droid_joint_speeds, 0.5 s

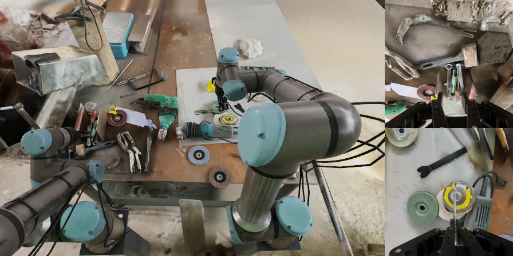R joints 95 -78 110 -122 -90 -92, 508 -156 121, 0 0 -100, -99 -12 0, 5. L joints 88 -108 156 -174 -88 -3, 376 457 136, 60 2 -80, -3 100 0, 39. Camera -160 -17 969, 55 0 -83, -2 -100 -1

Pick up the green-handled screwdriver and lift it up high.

[0.36, -0.14, 0.11, 0.04, 0.00, 0.22, 1.00, 0.00, 0.00, 0.00, 0.00, 0.00, 0.00, 0.56]
